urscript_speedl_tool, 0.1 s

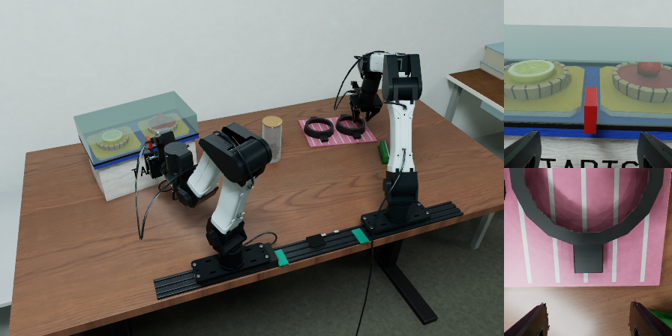R 401 829 1376, -2 99 17, 99 0 15, 48. L -274 720 1027, -52 3 85, 85 0 52, 59. Camera 922, 0 61 79, 100 0 0

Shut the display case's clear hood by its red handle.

speedl(in_tool([0.000, 0.000, 0.000, 0.00, 0.00, 0.00]), a=5) # right
rq_move(119) # right
speedl(in_tool([0.008, 0.000, 0.006, 0.00, 0.04, -0.03]), a=5) # left
rq_move(86) # left
